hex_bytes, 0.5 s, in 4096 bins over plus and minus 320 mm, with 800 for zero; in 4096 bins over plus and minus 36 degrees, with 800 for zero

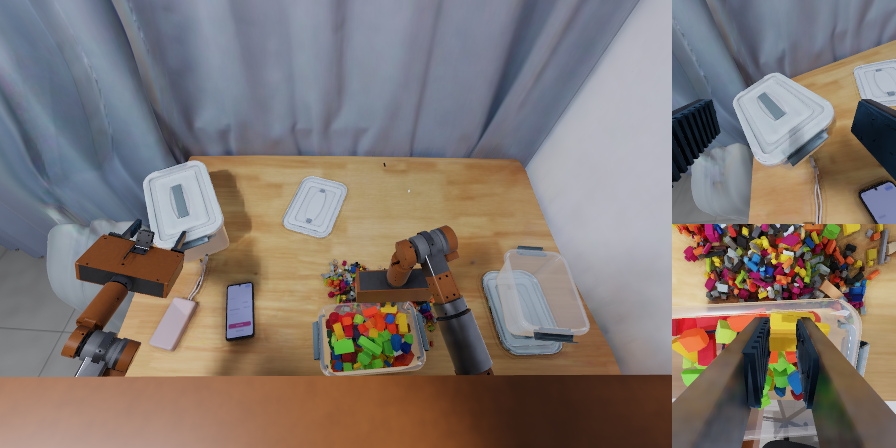R 122 749 285, 3 99 10, 100 -3 3, 16. L -403 607 395, -2 37 93, 94 33 -11, 88. Base. Camera 920, 0 83 56, 100 0 0

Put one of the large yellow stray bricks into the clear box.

4F56978268B979744FFFF800800800800800800000800800800
